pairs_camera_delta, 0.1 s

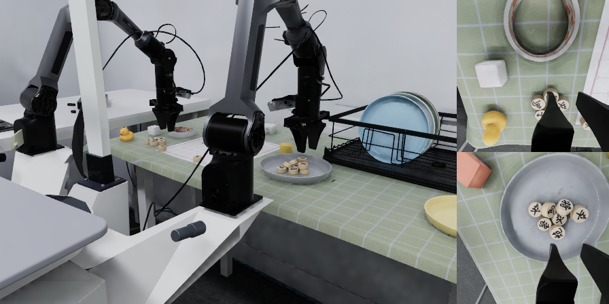R 196 -15 1016, 2 96 29, 79 -19 58, 38. L -198 -83 1319, 0 95 32, 73 21 -64, 33. Camera 372, 0 -95 -30

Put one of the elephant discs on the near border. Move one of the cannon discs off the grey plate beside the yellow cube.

R: position x=-4 y=+2 z=+3 rotation rx=+0.1 ry=-0.6 rz=+0.3 grip=+1 | L: position x=-1 y=-1 z=+13 rotation rx=-0.5 ry=+1.4 rz=+0.4 grip=-1
